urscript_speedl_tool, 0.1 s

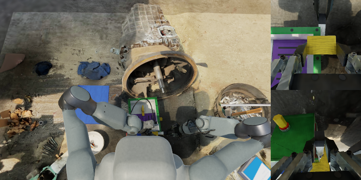R 198 1442 273, -65 76 -3, 5 0 -100, 20. L 118 1396 272, 48 88 4, 9 0 -100, 52. Camera 1583, -1 93 38, 100 1 0

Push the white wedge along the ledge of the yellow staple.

speedl(in_tool([-0.021, 0.002, 0.019, 0.00, 0.00, 0.00]), a=5) # right
rq_move(255) # right
speedl(in_tool([0.000, 0.000, 0.000, 0.00, 0.00, 0.00]), a=5) # left
rq_move(227) # left
